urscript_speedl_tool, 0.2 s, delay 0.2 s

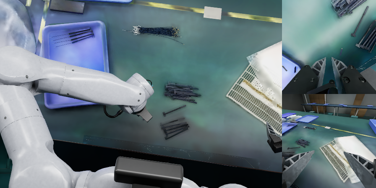R 436 898 106, -18 55 81, 97 -1 23, 81. L -23 1034 164, 0 100 0, 69 0 -72, 16. Camera 1081, 0 98 21, 100 0 0

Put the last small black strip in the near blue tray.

speedl(in_tool([0.000, 0.000, 0.000, 0.00, 0.00, 0.00]), a=5) # right
rq_move(6) # right
speedl(in_tool([0.013, 0.042, 0.025, -0.01, -0.03, 0.06]), a=5) # left
rq_move(204) # left
